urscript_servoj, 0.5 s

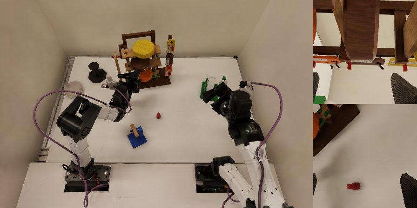R joints 8 42 51 -33 4 43, 266 -256 279, 90 6 -42, -23 -77 -59, 82. L joints -29 108 45 60 -20 -90, 460 79 185, 99 -16 -4, 4 -2 100, 72. Camera -166 -8 964, 50 -1 -86, 0 -100 1
servoj([0.1416, 0.7345, 0.8817, -0.5839, 0.0726, 0.7491]) # right
rq_move(0) # right
servoj([-0.5072, 1.8908, 0.7854, 1.0534, -0.3547, -1.5770]) # left
rq_move(31) # left

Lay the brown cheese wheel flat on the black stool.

servoj([-0.5055, 1.8935, 0.7858, 1.0583, -0.3594, -1.5759]) # left
rq_move(33) # left
